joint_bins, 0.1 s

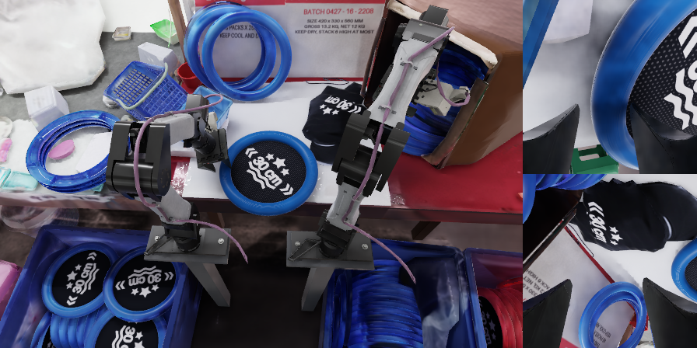R joints -27 89 98 -76 0 95, 321 -315 269, 34 -18 -92, -78 49 -39, 69. L joints -3 81 40 -31 13 -15, 239 131 38, 29 -24 -93, 13 -95 28, 49. Camera -313 -55 872, 53 6 -84, 5 -100 -4

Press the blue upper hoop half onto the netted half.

127 135 137 126 129 137 201 128 128 128 128 128 128 147
